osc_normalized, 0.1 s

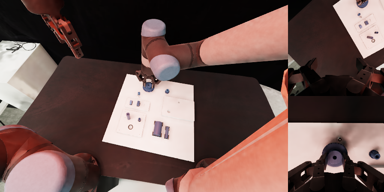R 403 1 47, -1 0 -100, -17 -99 0, 31. L 332 248 309, 2 1 -100, -67 -74 -2, 85. Camera 26 23 548, 52 0 -85, 3 -100 2

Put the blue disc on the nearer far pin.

[0.000, 0.001, -0.007, 0.000, 0.000, 0.000, 1.00, 0.000, 0.000, 0.000, 0.000, 0.000, 0.000, -1.00]
